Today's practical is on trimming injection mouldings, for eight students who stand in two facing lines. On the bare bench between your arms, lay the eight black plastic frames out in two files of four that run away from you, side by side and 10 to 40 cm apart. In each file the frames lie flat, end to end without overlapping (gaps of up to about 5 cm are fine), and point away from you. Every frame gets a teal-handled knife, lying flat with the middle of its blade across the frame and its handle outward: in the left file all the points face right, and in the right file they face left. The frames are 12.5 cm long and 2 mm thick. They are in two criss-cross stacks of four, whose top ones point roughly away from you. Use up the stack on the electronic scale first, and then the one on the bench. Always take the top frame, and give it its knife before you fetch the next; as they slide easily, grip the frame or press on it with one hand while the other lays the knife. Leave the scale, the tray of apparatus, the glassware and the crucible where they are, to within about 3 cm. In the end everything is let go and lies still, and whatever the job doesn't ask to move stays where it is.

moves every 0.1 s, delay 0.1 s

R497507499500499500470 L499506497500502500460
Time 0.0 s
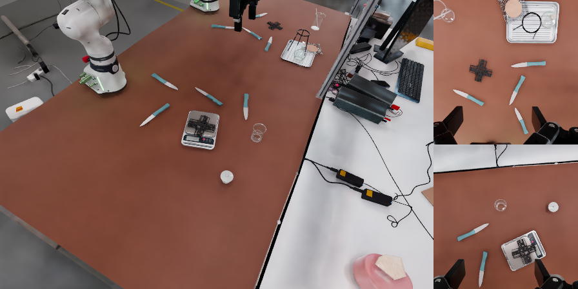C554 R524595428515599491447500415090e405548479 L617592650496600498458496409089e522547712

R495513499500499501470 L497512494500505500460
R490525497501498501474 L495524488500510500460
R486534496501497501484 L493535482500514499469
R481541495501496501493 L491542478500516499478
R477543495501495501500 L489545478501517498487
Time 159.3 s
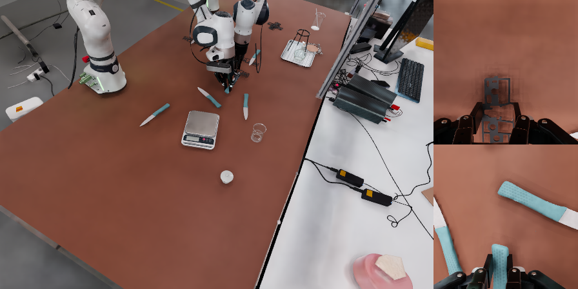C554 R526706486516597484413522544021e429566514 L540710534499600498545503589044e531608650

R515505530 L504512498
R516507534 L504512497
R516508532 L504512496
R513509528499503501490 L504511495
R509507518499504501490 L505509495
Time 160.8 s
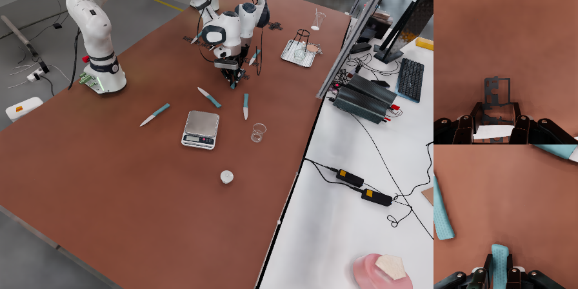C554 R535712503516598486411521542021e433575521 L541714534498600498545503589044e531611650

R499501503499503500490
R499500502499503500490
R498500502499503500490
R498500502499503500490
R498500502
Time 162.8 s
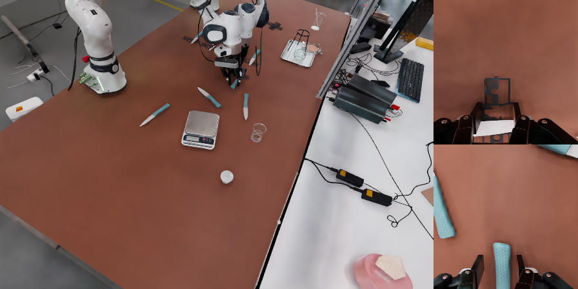C554 R536712503516597484413522544046e433576523 L541714533498600498546503589044e530611649

R498498500
R498498500
R498498500
R498498500
R498498500
R497498501
R497498501
R497499501
R497500501
R498501502
R498501502
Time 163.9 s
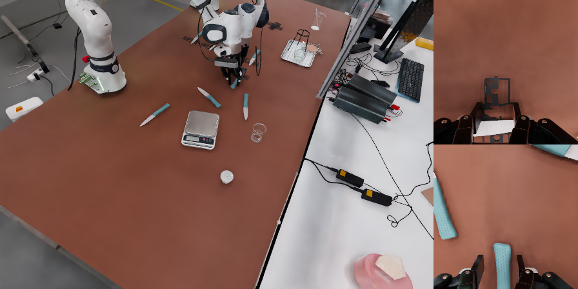C554 R535711503516597484413522544046e433575523 L541714533498600498546503589044e530611649

hold
hold
hold
hold
hold
R501496499 L500497501500500500522
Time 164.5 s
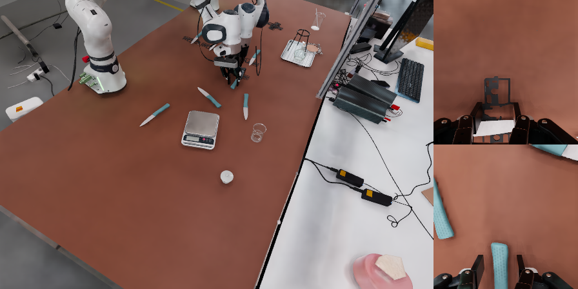C554 R535711504516598485413521544046e432575523 L541714533498600498546503589044e530611649

R501492500 L500493501500500500522
R503484496 L501483503500500500522
R505476493 L501472504500500501515
R511476481499494504500 L507464514499497501506
R518477470498488509500 L512458525500493501500
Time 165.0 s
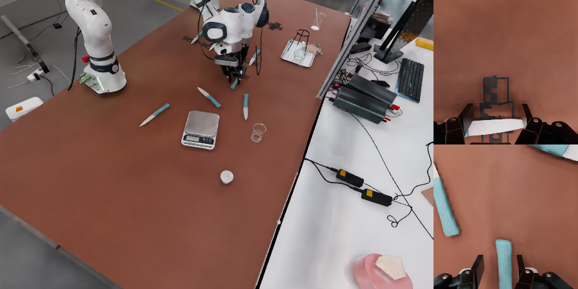C554 R536708503516598485413521544046e432573521 L542713533499600498546503589066e531610650

R525484462497483512500 L515461537500490501500
R532491458497480513500 L517466545500489501500
R534499462497481512500 L515474550500488502500
R534506466496481511500 L513479553500488502500
R531513474495484510500 L512483554499487502500
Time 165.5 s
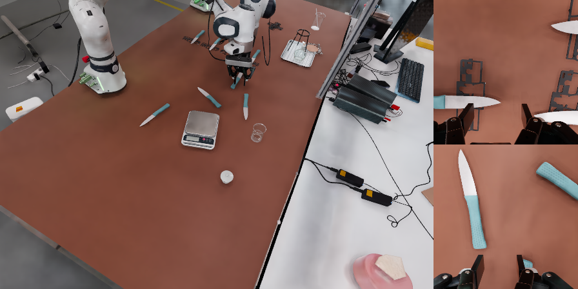C554 R542699488505599488403508525046e436574512 L552705545501600498535502594066e538596658

R528516480494486508500 L510483553499487502500
R524517486495489506500 L510483553499487502500
R521516489495492505500 L510482552499487502500
R517514491496495504500 L511482551499487502500
R515512492497496502500 L511482549499486502500
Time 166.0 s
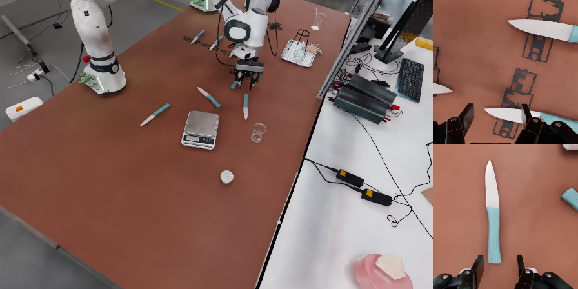C554 R547700483500599485401502514046e442579509 L560706561501600498522502598066e543585668

R513511494497497502500 L512482548499486502500
R511511495497498501500 L512482547498486501500
R509511497497498501500 L513482546498487501500
R508512499497498501500 L514482546498487501500
R507512499497498502500 L514482546499486500500
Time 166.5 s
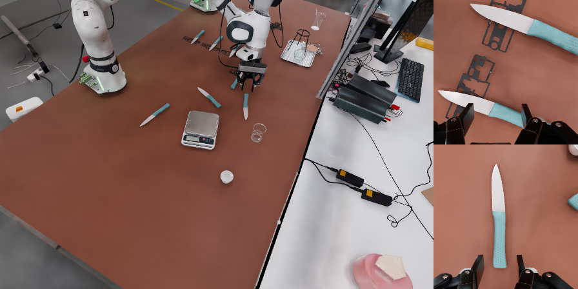C554 R549700481500599485401502513046e443581508 L568706578500600498507502600066e546576677

R507511499497498502500 L515482545498486500500
R507511499497498501500 L515482544498486500500
R507510499 L516482543498486500500
R505508499 L517482543498486499500
R503504499 L517482543498487499500
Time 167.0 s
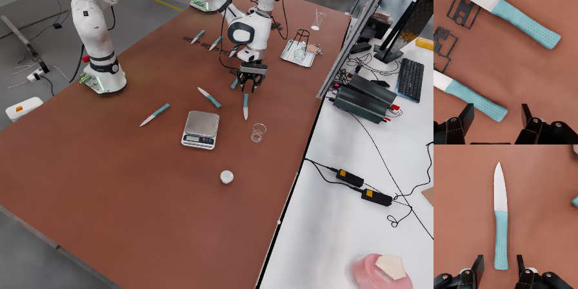C554 R550703481499599483401501512046e445583508 L576705595499600498491502600066e546569687

R502500499 L517483542498487499500
R500497498 L517483542499487499500
R499496498 L518483541499486499500
R498496499 L518483540498486499500
R497498500 L518483539498486499500
